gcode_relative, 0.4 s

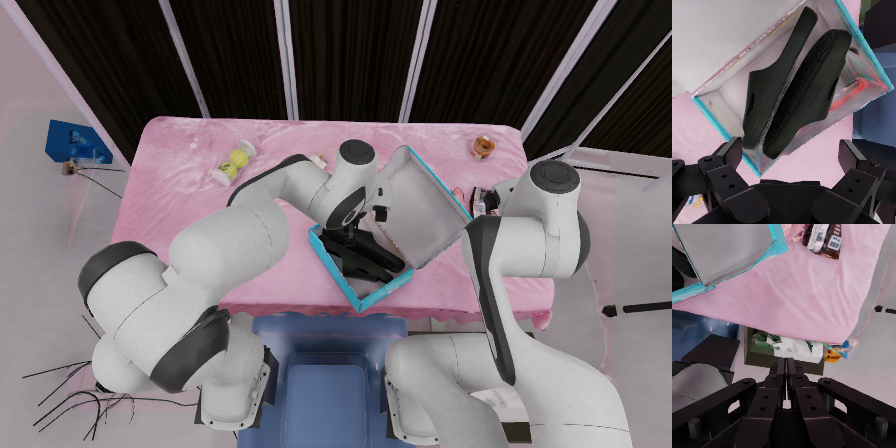R 242 -384 358, 6 -15 -99, 29 -94 16, 1. L 339 -38 236, 1 0 -100, -100 0 -1, 85. Camera -147 -28 1199, 46 3 -89, 7 -100 1

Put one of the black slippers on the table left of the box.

T1 G91 G1 X-0.3 Y0.4 Z-0.2 A0.0 B-0.2 C0.0 S0.5
